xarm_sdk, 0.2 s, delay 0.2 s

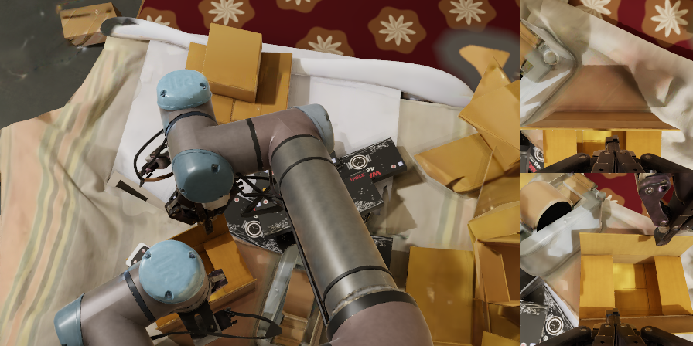R 439 87 218, -35 -8 -93, -51 85 11, 0. L 308 90 218, 8 2 -100, -54 84 -3, 0. Camera 119 -44 1271, 38 4 -92, 11 -99 0
right.set_servo_cartesian([438.7, 86.7, 218.4, 173.1, -19.7, -146.9])
right.set_gripper_position(0)
left.set_servo_cartesian([308.1, 89.9, 218.3, -178.4, 4.8, -147.2])
left.set_gripper_position(0)

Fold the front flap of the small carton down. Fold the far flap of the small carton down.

right.set_servo_cartesian([466.3, 99.2, 218.5, 173.0, -25.0, -146.9])
right.set_gripper_position(4)
left.set_servo_cartesian([292.7, 66.1, 218.8, -179.4, 6.3, -147.3])
left.set_gripper_position(2)
